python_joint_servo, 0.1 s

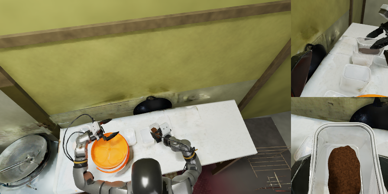R joints -35 -36 0 -29 93 71 -38, 328 -70 210, 72 47 -51, 46 -87 -15, 70. L joints -37 74 4 6 -62 33 -65, 319 167 331, 45 -88 -10, -89 -46 -2, 81. Camera -100 7 1187, 57 -2 -82, -7 -100 -2
right.servo_j([-0.618, -0.621, -0.005, -0.502, 1.616, 1.242, -0.672])
right.gripper.move(0.070)
left.servo_j([-0.645, 1.286, 0.069, 0.101, -1.087, 0.580, -1.135])
left.gripper.move(0.081)

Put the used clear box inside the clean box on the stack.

right.servo_j([-0.733, -0.647, 0.073, -0.377, 1.771, 1.267, -0.962])
right.gripper.move(0.068)
left.servo_j([-0.649, 1.285, 0.068, 0.101, -1.083, 0.580, -1.133])
left.gripper.move(0.082)
